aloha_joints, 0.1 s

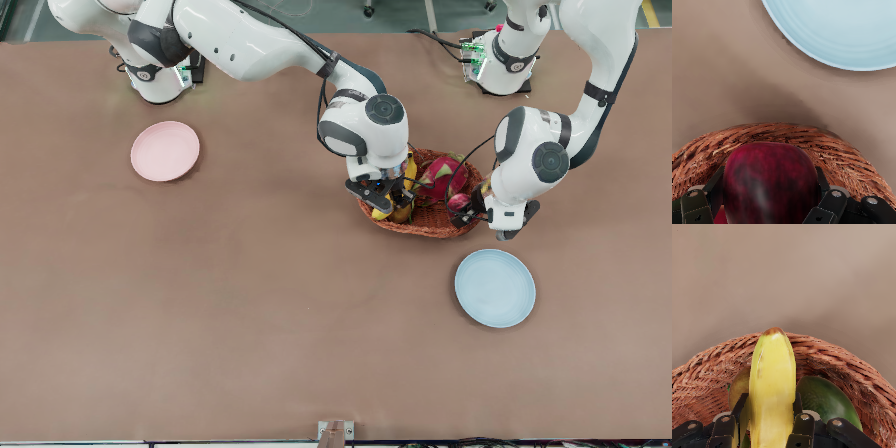R joints 46 56 17 -64 -19 127 102, 444 152 83, 9 12 -99, -60 -79 -15, 35. L joints -5 15 -14 -131 -10 142 -54, 470 339 75, -14 -15 -98, 72 -70 0, 69. Camera 862 33 1045, -35 -2 -94, 1 100 -2
[-0.094, 0.265, -0.242, -2.286, -0.180, 2.473, -0.941, 0.81, 0.795, 0.976, 0.299, -1.108, -0.334, 2.211, 1.788, 0.41]

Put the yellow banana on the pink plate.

[-0.120, 0.172, -0.227, -2.243, -0.067, 2.377, -1.099, 0.33, 0.675, 0.836, 0.401, -1.276, -0.290, 2.217, 1.589, 0.00]
